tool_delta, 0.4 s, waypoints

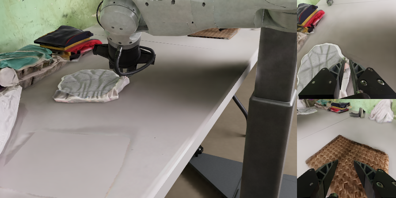R 270 343 1248, -75 65 -12, -17 -1 98, 43. L -78 331 780, -7 81 58, 98 17 -11, 10. Camera 357, -2 46 89, 100 4 0

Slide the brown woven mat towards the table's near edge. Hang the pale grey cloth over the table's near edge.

R492498502500497501499 L502499499501501501490
